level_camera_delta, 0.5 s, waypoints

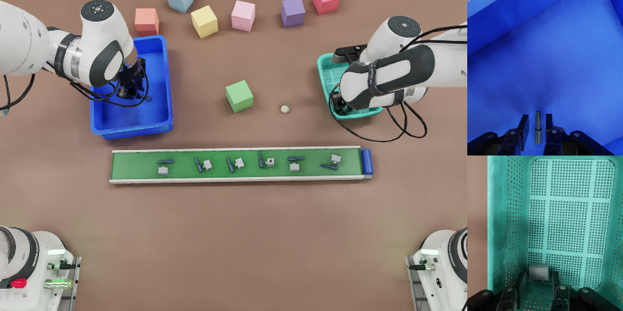R 304 1004 506, -11 99 -3, 97 11 23, 33. L -299 1003 566, 0 100 0, 36 0 93, 22. Camera 1038, -2 94 34, 100 2 0

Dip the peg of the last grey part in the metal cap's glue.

R497513505501500500501 L500500500500500500501
